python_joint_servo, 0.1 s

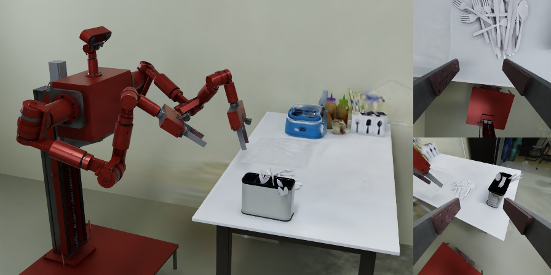R joints 160 -103 -95 -97 15 113 -3, 567 -98 259, 70 41 -58, 50 -87 0, 72. L joints -152 -108 117 -67 -6 117 -45, 626 229 137, 27 5 -96, 20 -98 0, 71. Torso joints 520. Base. Camera 1226 -1614 870, -36 87 -34, 92 39 0
right.servo_j([2.785, -1.793, -1.667, -1.691, 0.257, 1.969, -0.051])
right.gripper.move(0.072)
left.servo_j([-2.651, -1.880, 2.043, -1.174, -0.106, 2.042, -0.780])
left.gripper.move(0.071)
torso.move(0.520)
base.move(0.000, 0.000, 0.000)

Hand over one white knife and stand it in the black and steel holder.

right.gripper.move(0.071)
left.gripper.move(0.070)
base.move(0.010, 0.000, 0.000)
